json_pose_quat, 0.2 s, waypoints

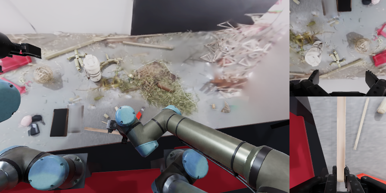R 167 2 47, 0 0 -100, 99 -17 0, 15. L 379 354 425, 49 1 -87, 0 100 1, 88. Camera 3 0 858, 44 -13 -89, -6 -99 11
{"right": {"position": [0.167, 0.002, 0.047], "rotation": [0.000, -0.764, -0.646, 0.002], "gripper": 0.015}, "left": {"position": [0.379, 0.354, 0.425], "rotation": [0.253, -0.002, 0.967, 0.003], "gripper": 0.088}}

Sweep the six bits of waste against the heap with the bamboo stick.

{"right": {"position": [0.168, 0.002, 0.046], "rotation": [0.000, -0.763, -0.646, 0.002], "gripper": 0.000}}
